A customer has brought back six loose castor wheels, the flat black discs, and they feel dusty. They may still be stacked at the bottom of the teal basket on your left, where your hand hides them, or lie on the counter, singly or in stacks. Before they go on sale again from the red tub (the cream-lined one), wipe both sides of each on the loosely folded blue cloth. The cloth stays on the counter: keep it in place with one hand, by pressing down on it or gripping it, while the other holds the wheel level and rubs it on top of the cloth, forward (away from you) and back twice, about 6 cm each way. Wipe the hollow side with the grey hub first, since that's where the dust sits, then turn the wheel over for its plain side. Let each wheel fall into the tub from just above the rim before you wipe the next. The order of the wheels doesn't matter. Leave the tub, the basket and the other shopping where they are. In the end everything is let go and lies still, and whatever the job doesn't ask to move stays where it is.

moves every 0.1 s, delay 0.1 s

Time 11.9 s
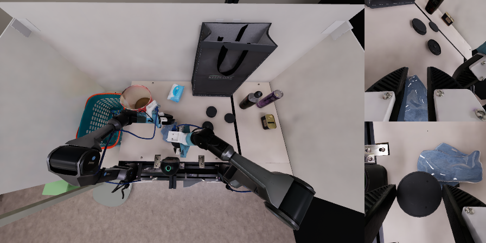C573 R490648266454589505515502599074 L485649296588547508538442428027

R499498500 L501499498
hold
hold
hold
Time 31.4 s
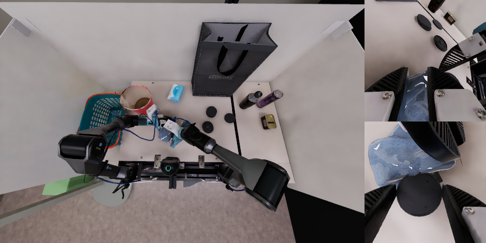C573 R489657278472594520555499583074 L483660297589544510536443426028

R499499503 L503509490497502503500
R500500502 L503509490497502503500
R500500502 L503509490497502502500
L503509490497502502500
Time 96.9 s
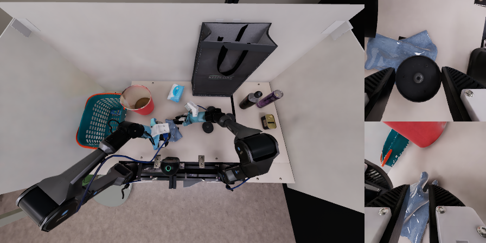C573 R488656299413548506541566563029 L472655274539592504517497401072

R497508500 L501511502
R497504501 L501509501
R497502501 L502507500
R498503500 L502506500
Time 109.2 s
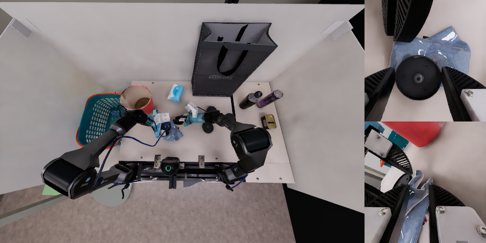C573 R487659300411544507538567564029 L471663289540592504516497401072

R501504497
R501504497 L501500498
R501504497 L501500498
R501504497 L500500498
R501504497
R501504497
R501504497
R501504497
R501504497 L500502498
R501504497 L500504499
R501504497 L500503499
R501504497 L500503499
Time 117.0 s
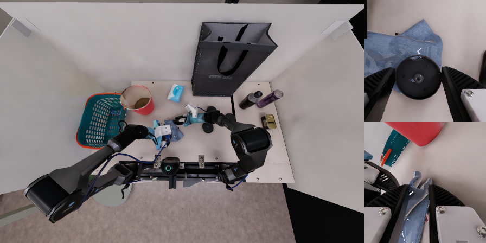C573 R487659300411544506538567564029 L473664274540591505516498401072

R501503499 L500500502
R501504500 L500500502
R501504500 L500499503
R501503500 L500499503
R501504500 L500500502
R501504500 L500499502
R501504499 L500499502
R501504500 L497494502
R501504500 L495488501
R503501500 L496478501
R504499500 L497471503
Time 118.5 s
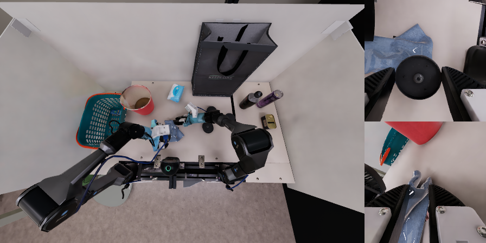C573 R488659299412548505540567562029 L472653271539592501514495401072

R507461512503501500540 L494466515504493499490
R512457514504502501540 L489465521505489500490
R519457515505502501540 L483465531506483500490
R523460514506502501525 L479465536506480500490
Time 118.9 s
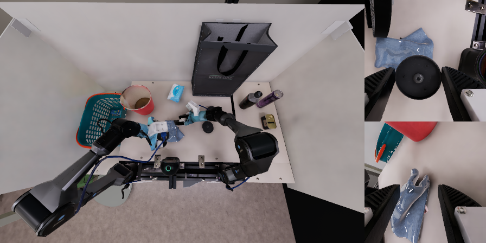C573 R493656301416554506545564562073 L469644274538592504521496402072

R517465510505502502513 L483473530505484500490
R518468508505501502500 L481474531506483500490
R521469507506501501500 L478474534506482500490
R522470506506501501500 L478474534506482500490
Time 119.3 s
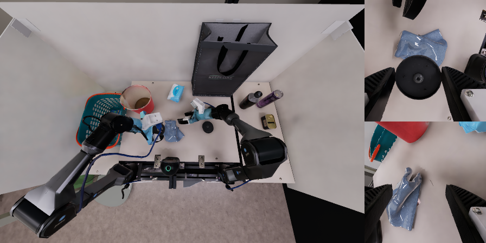C573 R501654304420559509551559563086 L464638282536593512538498407072

R524472505506502501500 L476473537507481500490
R526475504505502500500 L475474539507481501490
R526477503505502499500 L474476539507481501490
R527478502505502499500 L472478541506481501490
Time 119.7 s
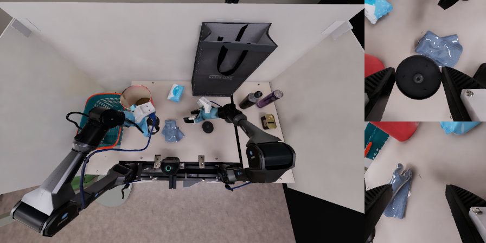C573 R511654305424563514556553564086 L457632291532592522554502416072

R528479502505502498500 L471479542506481501490
R530480502505502498500 L470480543506481501490
R520479502505501500500 L477483533506486501490
R519479501505501500500 L477486533506486500490
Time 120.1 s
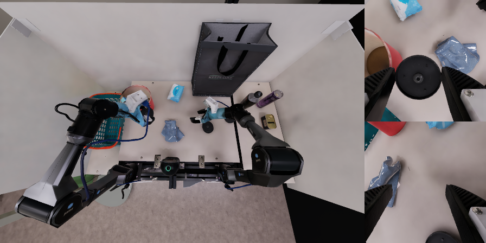C573 R522654306429569518562546564086 L449628302526592530568505427072

R521480501505501499500 L474486537507485500490
R527481502506502497500 L470485543508483500490
R520481501505501499500 L475485538508486501490
R523481501506501498500 L474484539509486501490
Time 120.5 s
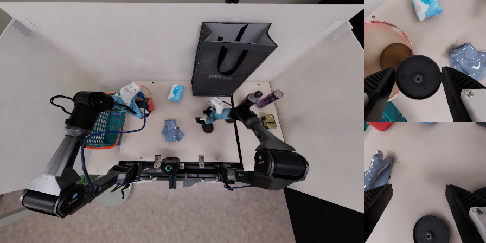C573 R531655306434572521566541563086 L443628310521592534577506437072

R528482502506502497500 L472483541509485501490
R531483503506502496500 L470482543509484500490
R535484503506503494500 L470483542509485501490
R538484503507503493500 L472483539509486501490
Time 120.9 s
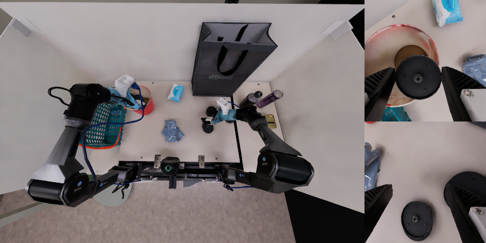C573 R541656306441577524570534563086 L436626319515591539585508448072

R533483503507503495500 L477484533509488501490
R534483503507503494500 L484491524508491500490
R536484503506503493500 L489498517507495500490
R531483503506503494500 L492499513506497500490
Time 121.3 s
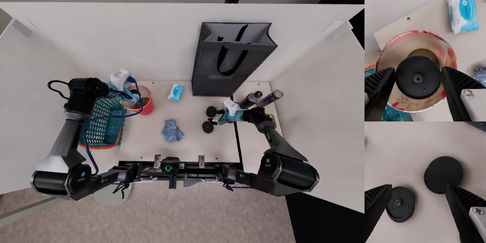C573 R554657306450581529575525562086 L432627325511590542589510455072

R533483504506503494500 L493499511506497501490
R537482505507504493500 L494497511506498501490
R530481506507503495500 L495494511506498501490
R531480507507503494500 L495491511506498501523
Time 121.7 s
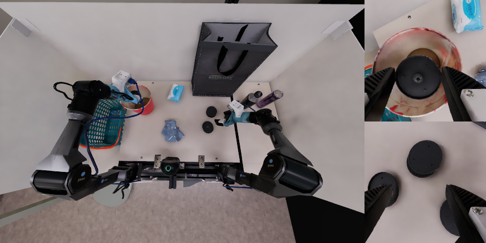C573 R565659305458585532579516559086 L431630325511590542589510456072

R532480507507503493500 L495490510506498501523
R525479507506503495500 L494490510506498501517
R523479507506503495500 L494490510505498501500
R521479507506502496500 L495491507504498500500
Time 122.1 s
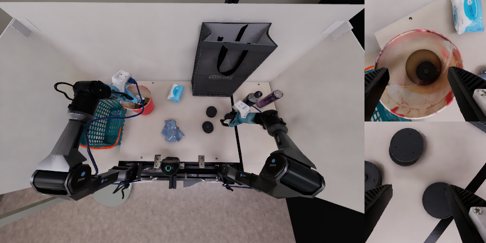C573 R574659305466587534581509558086 L431629327510589544589512456093

R521480507506502496500 L497493505503499500500
R515479507506502498500 L498494504
R510480507505502499500 L499491502
R507480507505501500500 L499489501
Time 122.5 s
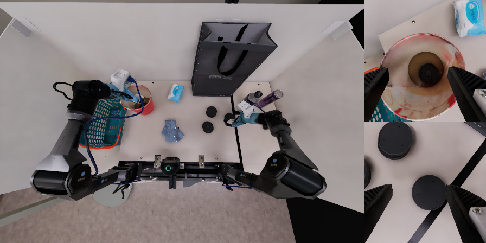C573 R579659305470588536582505557086 L431627328510588547589513457093

R506481508505501500500 L500490499
R506481507504501500500 L500492497
R505482507504502500500 L500494496
R505483506504502500500 L500494496
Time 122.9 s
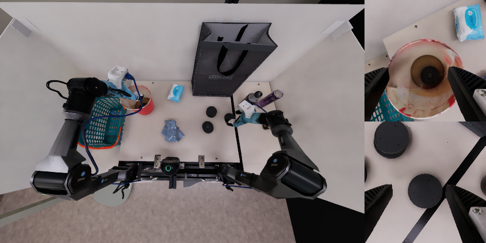C573 R581658306472589537582502558086 L430623329510587549590514458093

R505483506504502501500 L500496496
R503483506503502502500 L500499496
R501483505503501502500 L500502496
R500482505503501502500 L500504497
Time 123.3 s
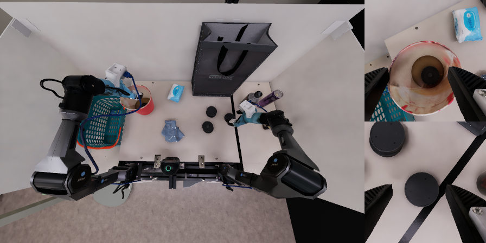C573 R582658306473589537582501557086 L430621329510587549590514458093

R500482505503501502500 L500504497
R500482505503502502500 L500504497
R498485503503501502500 L500504497
R497489501502501502500 L500503498
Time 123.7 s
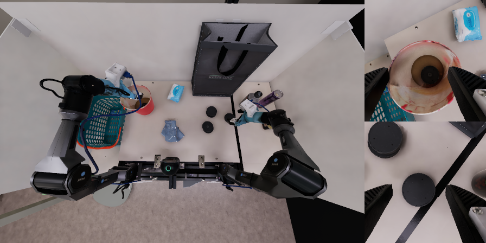C573 R583656307473588539582500557086 L430621328510587548590513457093

R497492501 L500503499
R498495502 L500502500
R499497501
hold
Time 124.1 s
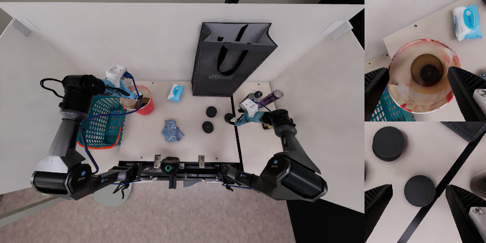C573 R583654307472587540582500557086 L430622328510588547589513457093

hold
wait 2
R499513500 L513499493499499499500
R499526500 L527499487498498497500
R499531499 L537500481497497496500
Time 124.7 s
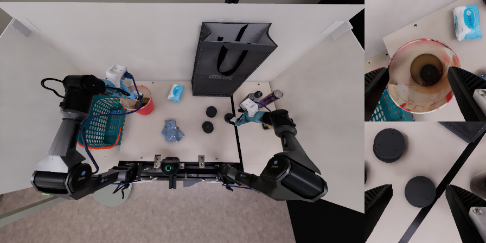C573 R582655307472587541583501556086 L433622327510588546590512459093

R500532499 L542501477496497496500
R500528499 L541502476495497497500
R500522499 L539505475495496497500
R500519499 L538507474495495497500
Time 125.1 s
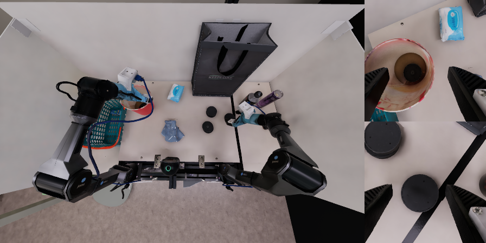C573 R582663307472587541583500556086 L447622320512590542592506461093

R499516499 L538508474495495497500
R499514498 L528507480496496498500
R499512498 L526511480495496499500
R499512497 L527516479494495499500
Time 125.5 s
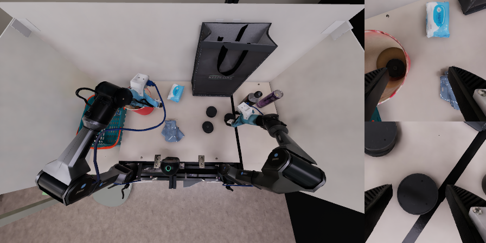C573 R583665308473587542583500555086 L458624314512592538594502466093

R499512497 L531521476493495499500
R499511497 L524520481494496500500
R499510497 L520525482493495501500
R499509497 L519531483492494502500
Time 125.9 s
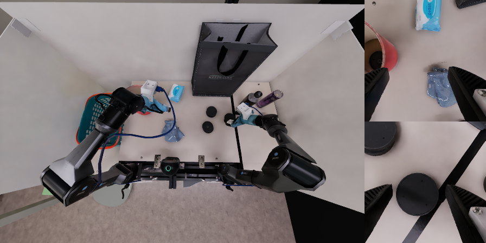C573 R583666308473587542583500555086 L466629307511594533596499471093

R499508497 L521536480490493502500
R498508497 L516528485492495502500
R499507498 L514529486493495502500
R499504499 L513532486492494503500
